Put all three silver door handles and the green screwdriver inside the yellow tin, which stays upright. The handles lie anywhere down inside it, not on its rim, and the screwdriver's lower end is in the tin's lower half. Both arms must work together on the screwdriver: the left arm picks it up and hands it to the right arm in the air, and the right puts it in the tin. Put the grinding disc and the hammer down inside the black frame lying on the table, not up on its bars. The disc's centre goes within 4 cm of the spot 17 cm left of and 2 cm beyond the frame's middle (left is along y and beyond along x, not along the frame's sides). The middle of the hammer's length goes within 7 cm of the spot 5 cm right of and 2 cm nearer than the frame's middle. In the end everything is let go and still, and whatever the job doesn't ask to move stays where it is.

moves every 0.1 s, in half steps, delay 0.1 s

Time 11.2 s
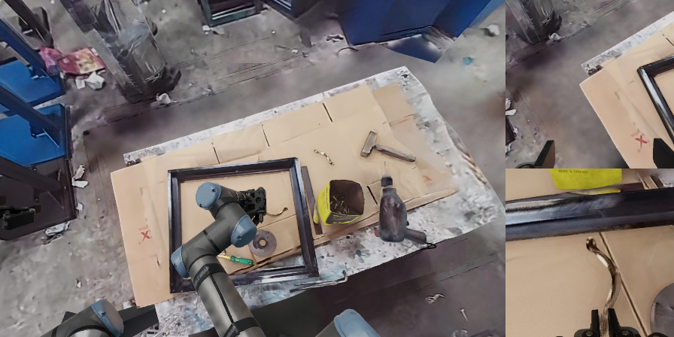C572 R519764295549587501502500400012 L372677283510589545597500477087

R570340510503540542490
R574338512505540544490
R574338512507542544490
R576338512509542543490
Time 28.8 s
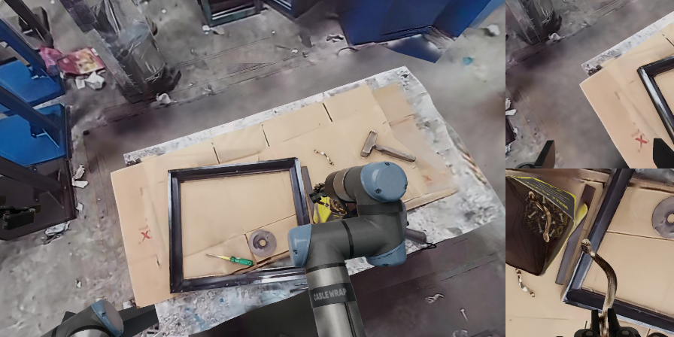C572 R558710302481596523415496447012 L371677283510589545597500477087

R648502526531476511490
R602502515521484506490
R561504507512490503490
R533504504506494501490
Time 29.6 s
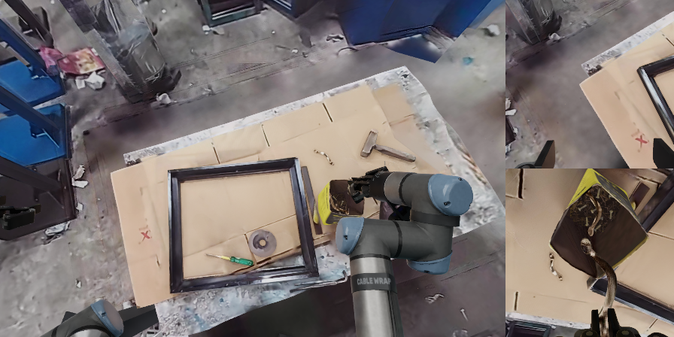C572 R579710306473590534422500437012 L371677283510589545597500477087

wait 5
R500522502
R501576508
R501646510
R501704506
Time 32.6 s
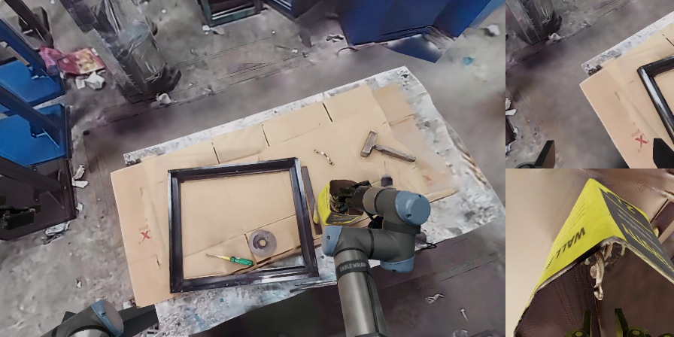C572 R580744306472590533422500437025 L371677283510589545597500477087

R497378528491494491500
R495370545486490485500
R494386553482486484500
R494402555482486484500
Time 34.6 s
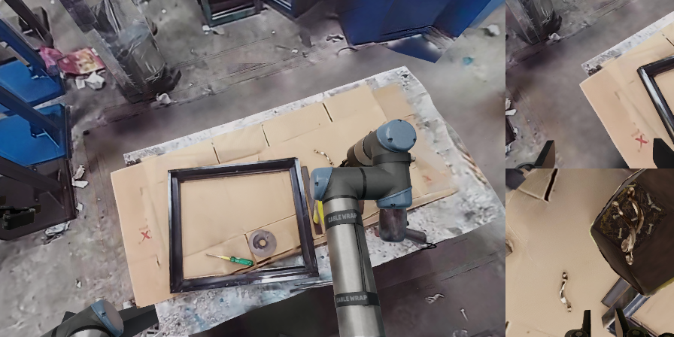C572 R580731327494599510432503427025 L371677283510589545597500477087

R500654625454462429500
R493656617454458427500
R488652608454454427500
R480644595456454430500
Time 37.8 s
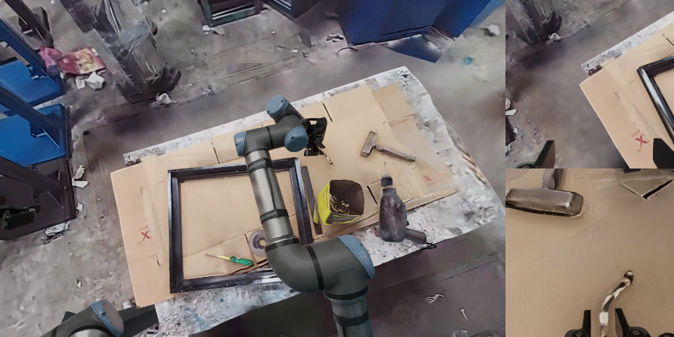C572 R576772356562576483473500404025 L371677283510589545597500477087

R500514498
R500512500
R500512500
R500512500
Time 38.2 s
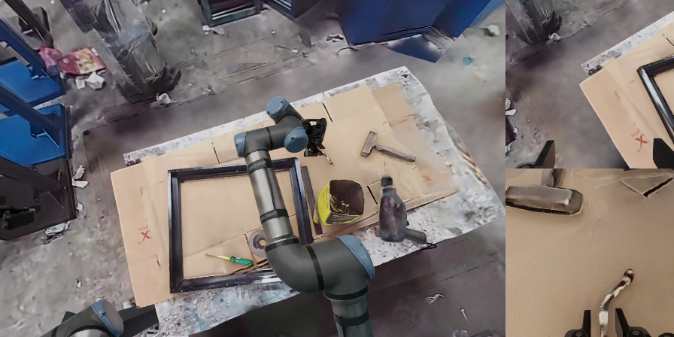C572 R576773356562576483473500404025 L371677283510589545597500477087

R500514500
R500516498
R500516498
R500514498
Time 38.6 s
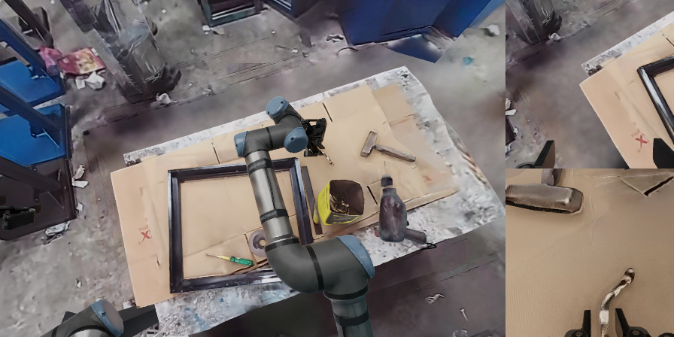C572 R576774356562577483473501404025 L371677283510589545597500477087

R500514498
R500512498
R500512498
R500514498
R500514498
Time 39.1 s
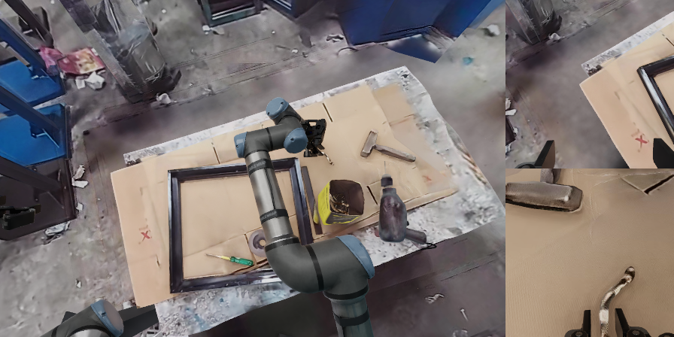C572 R576775356562577483473501404025 L371677283510589545597500477087

R500514500
R500512500
R500510500
R500508500
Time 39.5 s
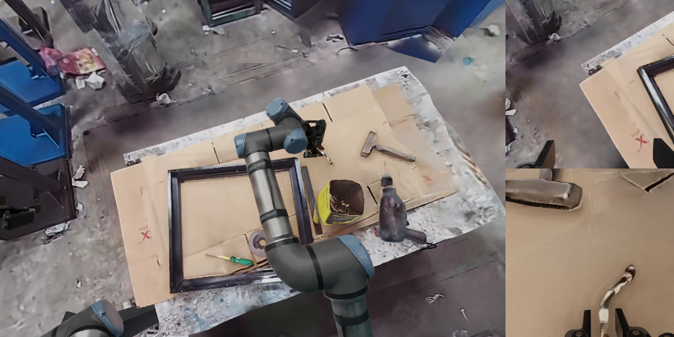C572 R576776356562576483473500404025 L371677283510589545597500477087

R500508500
R500508500
R500508500
R500508498
R500500500
hold
R500498500
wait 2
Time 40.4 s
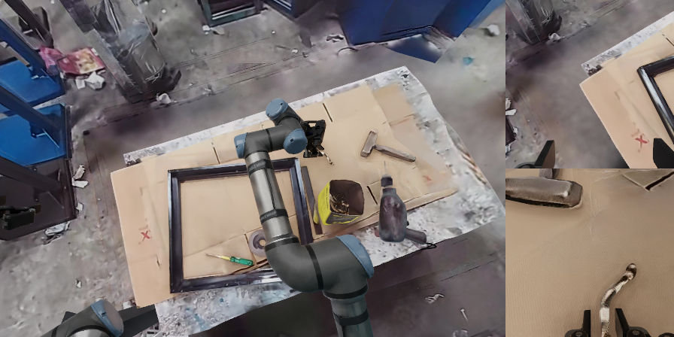C572 R576776356562576483473500404025 L371677283510589545597500477087

R500498498
hold
hold
hold
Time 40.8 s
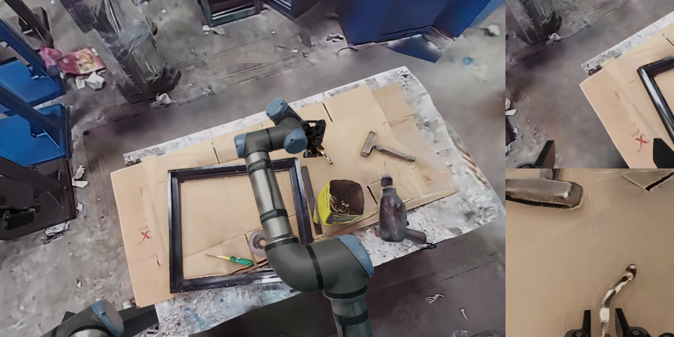C572 R576776356562576483473500404025 L371677283510589545597500477087

hold
hold
hold
hold
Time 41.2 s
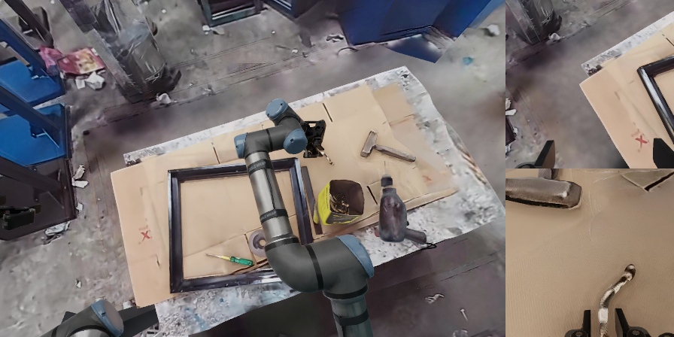C572 R576776356562576483473500404025 L371677283510589545597500477087

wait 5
R500498500500500500475
R500498500500500500475
R500498500500500500475
hold
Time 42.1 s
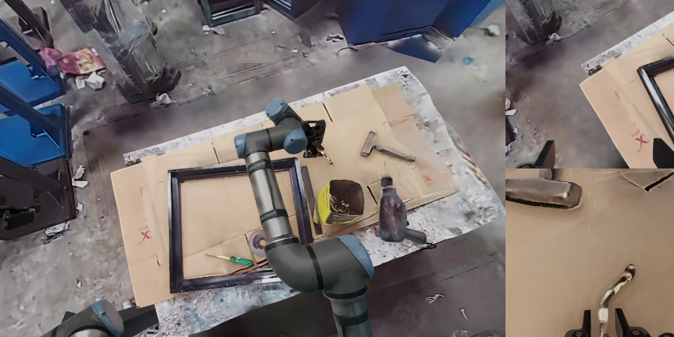C572 R576776356562576483473500404022 L371677283510589545597500477087

R500500500500500500483
R500500500500500500491
R500500500500500500492
R500500500500500500492
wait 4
R502480498500502502492
R502458496
R502422484503506512492
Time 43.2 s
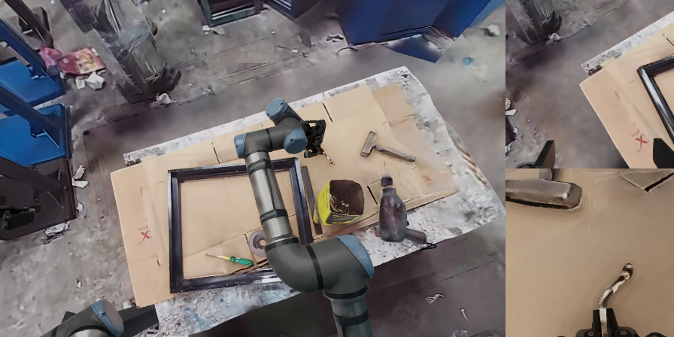C572 R576775356562576483473500404009 L371677283510589545597500477087

R505392471504512518492
R507370455509518529492
R509356439512524537492
R508350431515528543492
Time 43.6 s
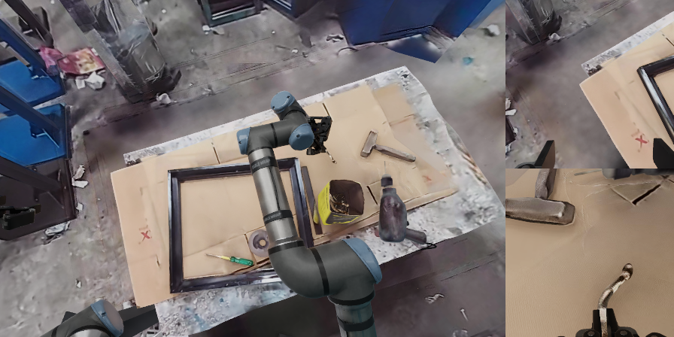C572 R576764353556581482469500405009 L371677283510589545597500477087

R508346425519530544492
R509344422521530546492
R509344420523530546492
R509346420523530546492
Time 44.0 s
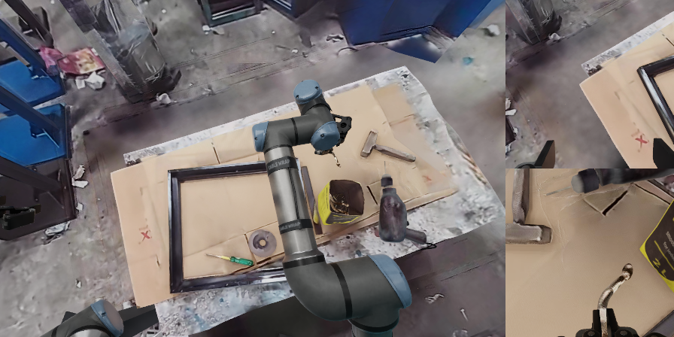C572 R577745345538591483458500409009 L371677283510589545597500477087

R508348423525530544492
R507368433522526538492
R508386441520522532492
R506420459515516523492
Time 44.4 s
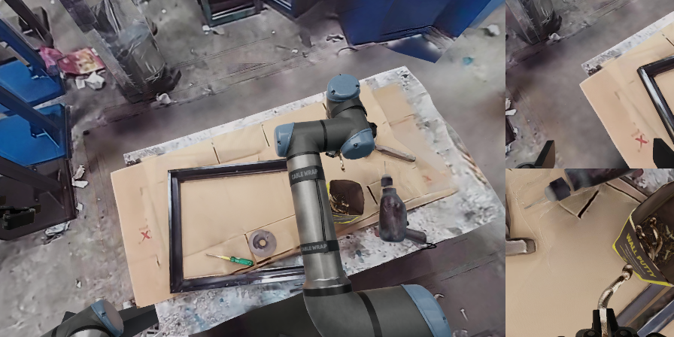C572 R577727336519597489447501415009 L371677283510589545597500477087

R505450473508510515492
R504474485505506508492
R503488492
R504496496
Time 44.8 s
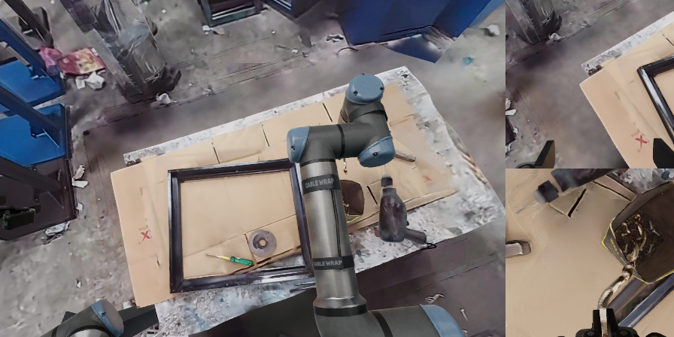C572 R578719332511599492443500418009 L371677283510589545597500477087

hold
hold
hold
hold
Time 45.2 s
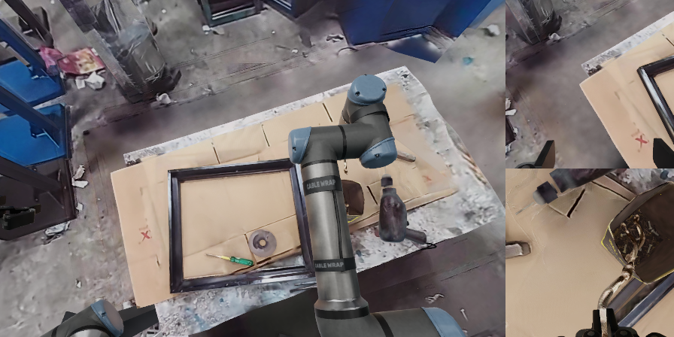C572 R578719332511599493442500418009 L371677283510589545597500477087

hold
R500502498500502502492
R503500492505506506492
R506498479511512513492
R508494463518518520492
R512494444525522525492
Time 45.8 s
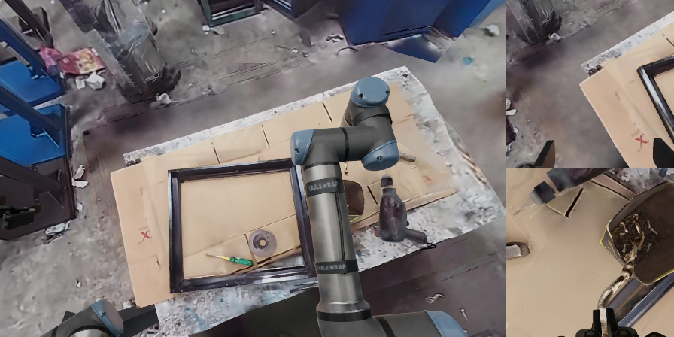C572 R578719330509599494440500420009 L371677283510589545597500477087

R512492428530526531492
R512492412534528534492
R511494398534530536492
R508494392534528536492
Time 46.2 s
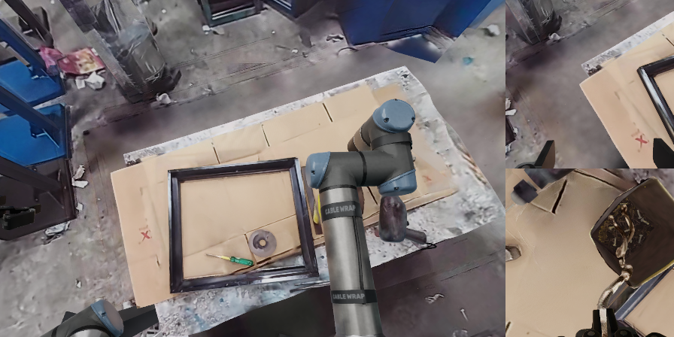C572 R580718323496600506432502427009 L371677283510589545597500477087

R504496393532526535492
R501498403527520529492
R500498424521514522492
R500500448514510515492
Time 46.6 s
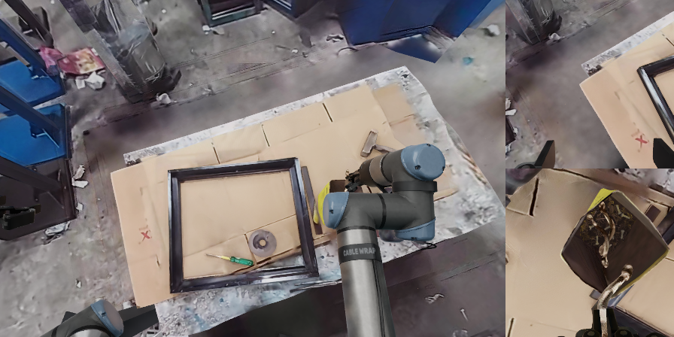C572 R581718310484597520424501435009 L371677283510589545597500477087

R498500468509506509492
R500500484505502506492
R499500492
hold
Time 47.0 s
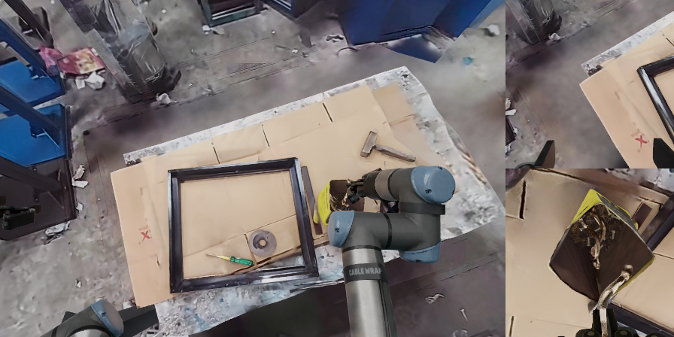C572 R581718305480595525422500437009 L371677283510589545597500477087

hold
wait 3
R500518504
R499566510
R499626512
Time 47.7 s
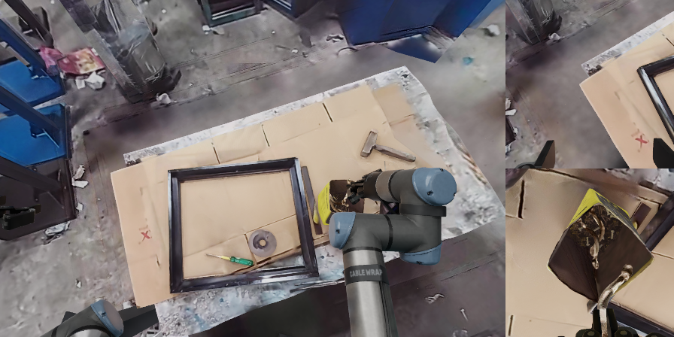C572 R581718305479594525423500437009 L371677283510589545597500477087

R497680510
R496702502
R496678496
R497630494
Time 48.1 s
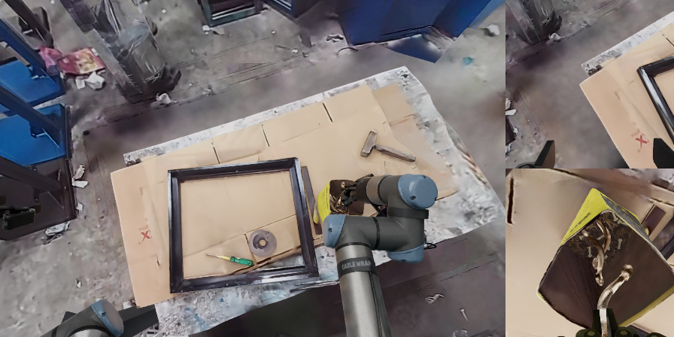C572 R581736307479594526423500437009 L371677283510589545597500477087

R497580494
R498544496
R498524498
R498514498
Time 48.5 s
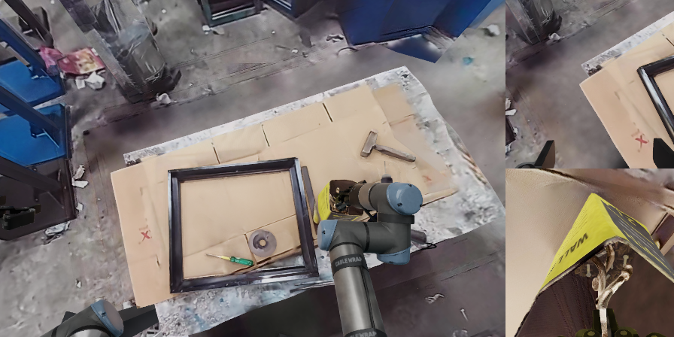C572 R581748306479594526423500437009 L371677283510589545597500477087

R498508498
R498506500
hold
hold
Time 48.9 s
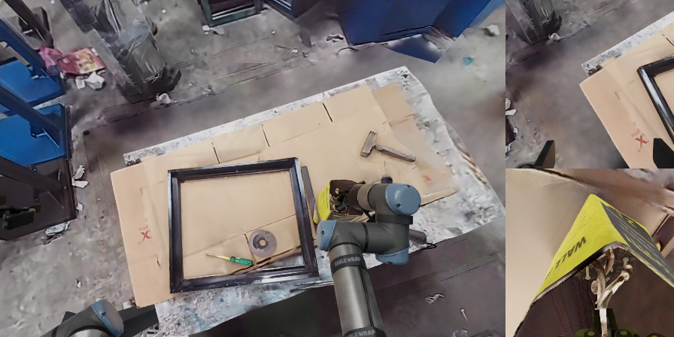C572 R580749306479594525423500437009 L371677283510589545597500477087

hold
hold
hold
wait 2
R500496500500500500516
